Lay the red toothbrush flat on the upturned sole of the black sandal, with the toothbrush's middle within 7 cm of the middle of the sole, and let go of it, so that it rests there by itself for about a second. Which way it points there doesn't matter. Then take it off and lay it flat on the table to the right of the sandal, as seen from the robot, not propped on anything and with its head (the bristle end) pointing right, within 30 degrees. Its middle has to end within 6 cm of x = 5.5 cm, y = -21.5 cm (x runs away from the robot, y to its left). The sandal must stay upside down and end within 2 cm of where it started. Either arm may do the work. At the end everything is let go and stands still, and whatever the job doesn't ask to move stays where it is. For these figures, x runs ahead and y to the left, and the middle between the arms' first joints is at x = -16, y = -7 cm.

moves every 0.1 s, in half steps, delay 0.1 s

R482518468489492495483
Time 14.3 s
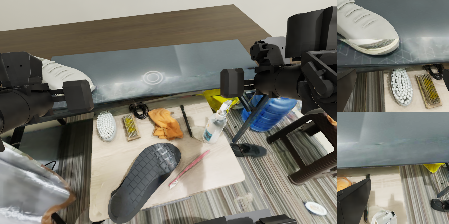C555 R553578333491566575599500512085 L439575317490563577599499514087

R464538436479484493483
R447558404466476490492
R442568391462472489509
R444586390464472486500
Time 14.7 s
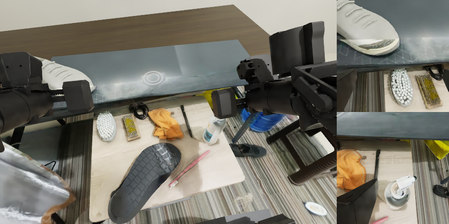C555 R545586319486578562597497525070 L439575317490563577599499514086

R449598400466476488500
R450606408468478490500
R452608411468478490500
R462592426475482491500
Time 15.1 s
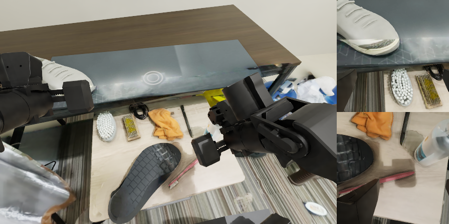C555 R535605299484591539591498542067 L439575317490563577599499514086

R471572443481486494500
R484536472492494497500
R495512491
R500498500
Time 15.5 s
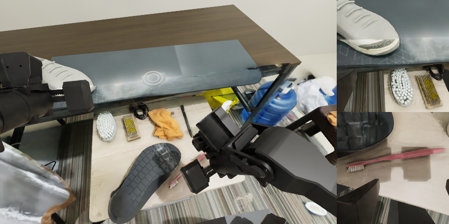C555 R530617289485595528587499550067 L439575317490563577599499514086

hold
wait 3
R495508505493526505500
R489518509487550510500
R485526512482572514500
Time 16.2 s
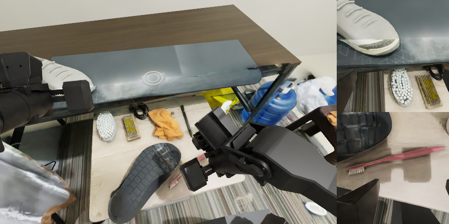C555 R530617289486595527589500545067 L439575317490563577599499514086

R483530512482580514500
R483532512480584515500
R483532512480584517500
R484530514480584517500
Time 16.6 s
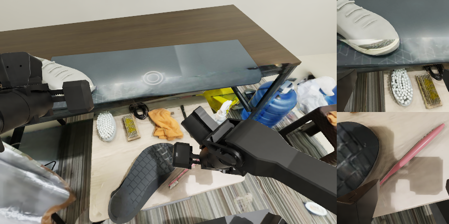C555 R527624292492597522598512485067 L439575317490563577599499514086

R484530514480584517500
R483542512480580515500
R483554512480578515500
R489556507487546510500
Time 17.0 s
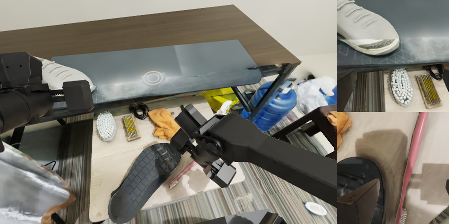C555 R524631295492599514572515432067 L439575317490563577599499514086

R496554502497518504500
R500534498
R500512500
hold
